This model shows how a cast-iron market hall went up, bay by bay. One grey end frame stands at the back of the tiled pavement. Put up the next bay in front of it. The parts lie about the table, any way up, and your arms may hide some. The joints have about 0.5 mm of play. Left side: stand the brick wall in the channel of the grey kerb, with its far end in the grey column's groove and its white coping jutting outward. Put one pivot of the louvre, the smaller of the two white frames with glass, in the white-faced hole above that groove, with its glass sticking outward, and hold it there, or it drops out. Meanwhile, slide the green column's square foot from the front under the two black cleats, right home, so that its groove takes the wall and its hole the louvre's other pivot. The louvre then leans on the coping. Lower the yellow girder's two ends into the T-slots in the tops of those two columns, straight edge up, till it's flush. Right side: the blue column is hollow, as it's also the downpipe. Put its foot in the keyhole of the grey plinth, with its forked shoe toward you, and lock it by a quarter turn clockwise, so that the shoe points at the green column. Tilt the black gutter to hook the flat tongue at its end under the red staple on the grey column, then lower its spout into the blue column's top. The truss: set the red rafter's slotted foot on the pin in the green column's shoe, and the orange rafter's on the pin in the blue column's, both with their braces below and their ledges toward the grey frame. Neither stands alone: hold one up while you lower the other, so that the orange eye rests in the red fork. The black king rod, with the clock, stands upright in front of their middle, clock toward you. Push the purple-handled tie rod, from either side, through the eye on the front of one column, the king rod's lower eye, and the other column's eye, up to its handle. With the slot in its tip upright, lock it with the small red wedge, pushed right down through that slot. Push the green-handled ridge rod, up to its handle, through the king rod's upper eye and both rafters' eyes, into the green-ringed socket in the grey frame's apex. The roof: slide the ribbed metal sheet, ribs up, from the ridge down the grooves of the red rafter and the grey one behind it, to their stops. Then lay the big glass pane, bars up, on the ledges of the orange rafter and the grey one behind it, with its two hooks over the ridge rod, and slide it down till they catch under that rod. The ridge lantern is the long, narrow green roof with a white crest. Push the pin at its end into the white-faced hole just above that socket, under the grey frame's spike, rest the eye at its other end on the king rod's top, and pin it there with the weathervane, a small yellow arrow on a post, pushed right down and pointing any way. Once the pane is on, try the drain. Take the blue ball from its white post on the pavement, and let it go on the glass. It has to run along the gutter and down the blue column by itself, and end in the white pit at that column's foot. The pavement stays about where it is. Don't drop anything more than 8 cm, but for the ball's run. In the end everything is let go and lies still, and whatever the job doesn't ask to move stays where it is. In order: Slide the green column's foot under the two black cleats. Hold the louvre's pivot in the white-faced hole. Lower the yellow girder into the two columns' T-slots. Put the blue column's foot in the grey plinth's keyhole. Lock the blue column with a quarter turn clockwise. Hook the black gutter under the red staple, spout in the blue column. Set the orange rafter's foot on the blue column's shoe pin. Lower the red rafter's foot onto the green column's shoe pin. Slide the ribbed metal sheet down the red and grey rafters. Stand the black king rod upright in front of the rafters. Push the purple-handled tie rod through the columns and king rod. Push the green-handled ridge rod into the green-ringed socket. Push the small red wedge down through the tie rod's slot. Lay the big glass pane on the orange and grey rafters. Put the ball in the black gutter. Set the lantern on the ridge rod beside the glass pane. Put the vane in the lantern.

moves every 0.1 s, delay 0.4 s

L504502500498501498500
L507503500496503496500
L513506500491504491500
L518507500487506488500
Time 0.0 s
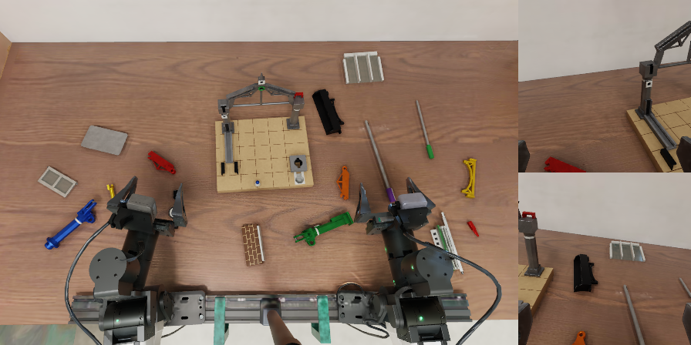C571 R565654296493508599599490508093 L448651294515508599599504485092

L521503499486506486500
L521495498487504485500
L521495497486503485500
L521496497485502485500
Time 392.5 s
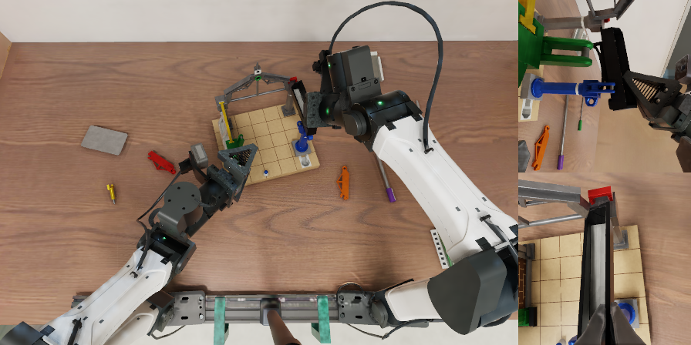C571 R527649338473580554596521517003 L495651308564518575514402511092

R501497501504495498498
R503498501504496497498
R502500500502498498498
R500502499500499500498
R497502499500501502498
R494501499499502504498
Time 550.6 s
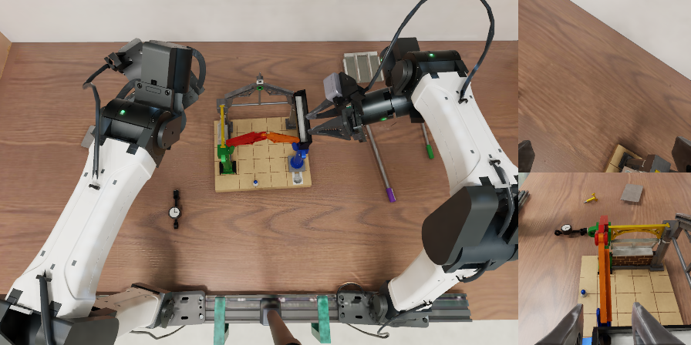C571 R524637320411545495496503600029 L449631337470566568579477557086

L475517513497491498500
L475516511497491498500
L472516511498491498500
L465522511497489498500
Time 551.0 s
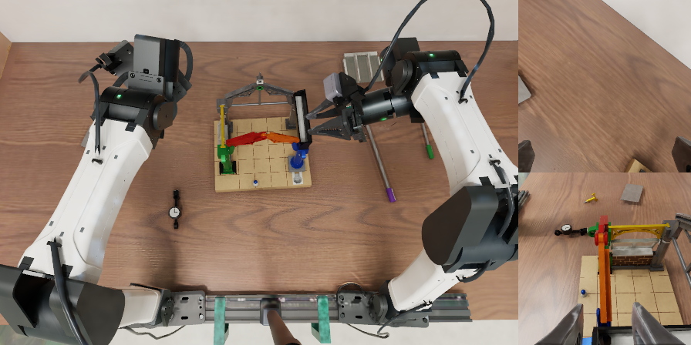C571 R524637320411545495496503600029 L441638341464571561572480566086

L473518509497491498500
L474518508497491498500
L471518508498490498500
L464524506496489498500
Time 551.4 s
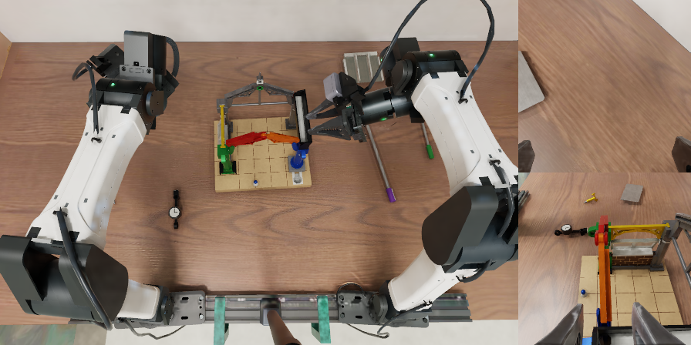C571 R524637320411545495496503600029 L432645343459574553566483574086

L471520505497491498500
L472519504498491498500
L471519504498490498500
L465524503497489498500
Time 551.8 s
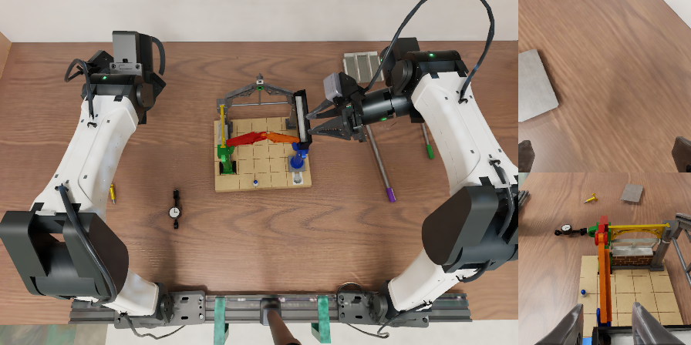C571 R524637320411545495496503600029 L423653345456577545558487580086

L472520502498491498500
L472520500498491498500
L470520500498490498500
L465526499497489498500
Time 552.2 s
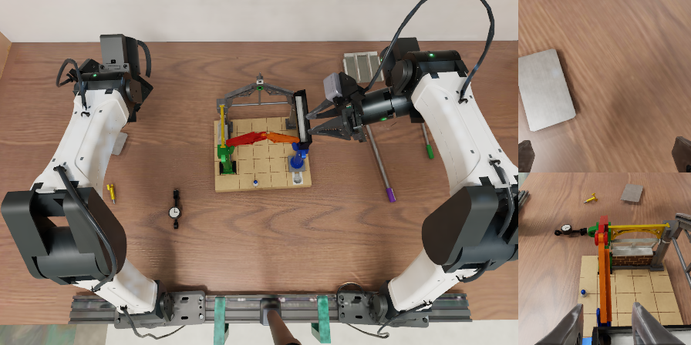C571 R524637320411545495496503600029 L414660344453580537550490586086

L472522499497491498500
L474521498498491498500
L475517498499492498500
L473518496498491498500
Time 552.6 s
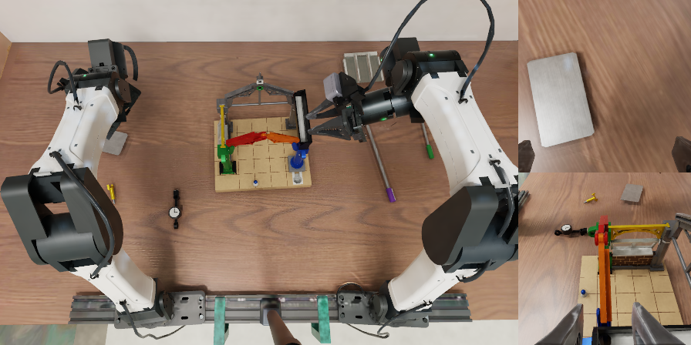C571 R524637320411545495496503600029 L405668343452583528541493591086

L475518496498492499500
L480515498499493499500
L486510499500495499500
L487508500500495500500
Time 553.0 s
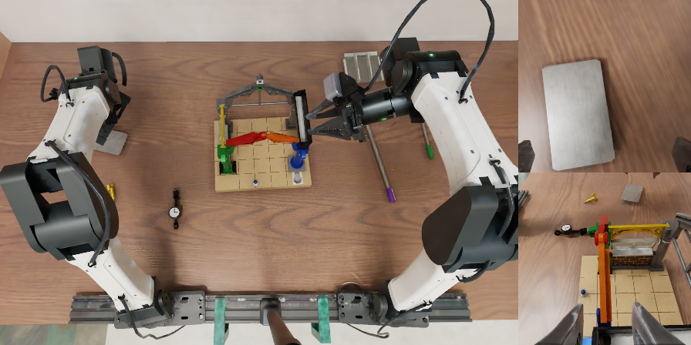C571 R524637320411545495496503600029 L398675341452585521534496594086

L488507500500496500500
L487508500500496500500
L487508498500496500500
L487508499500496500500
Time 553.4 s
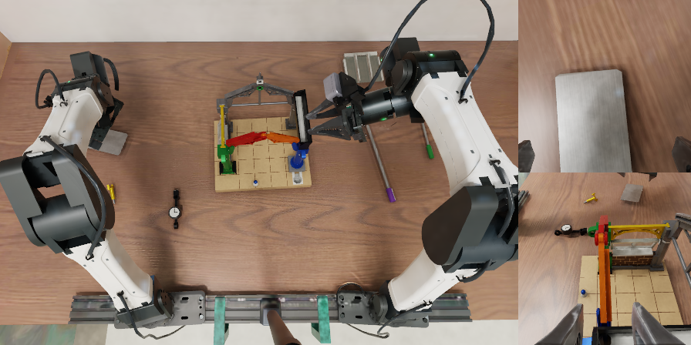C571 R524637320411545495496503600029 L394678340452586517530498595086

L488508499500496500500
L489509499500496500500
L491506500500496500500
L492504501501497500500
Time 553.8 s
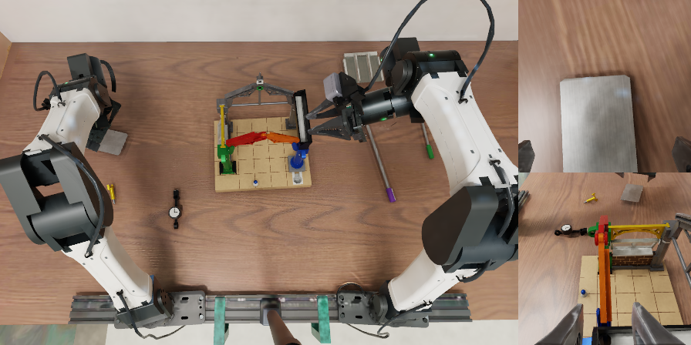C571 R524637320411545495496503600029 L392680339452586515528498596086

L493502501
L493502501
L493502501
L494502501
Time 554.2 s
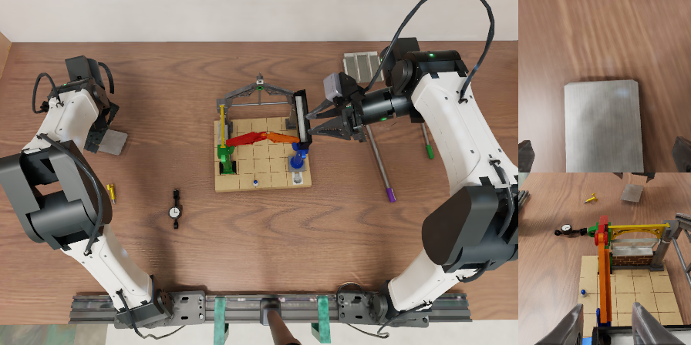C571 R524637320411545495496503600029 L391681338452587514526499597086

L494502501
L494502501
L494502501
L494502501
L494502501
L496502501
L498501501
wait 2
L497504502
